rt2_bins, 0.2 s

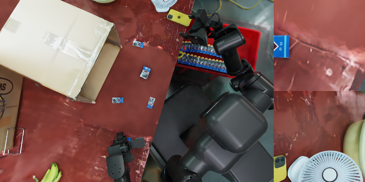R 461 -337 131, 78 21 -59, 27 -96 2, 105. L 213 358 17, -6 -11 -99, -86 51 0, 47. Camera 298 182 1181, 7 -7 -100, -70 -71 0

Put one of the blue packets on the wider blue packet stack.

0 128 128 128 128 128 128 0 129 128 127 128 128 128 143
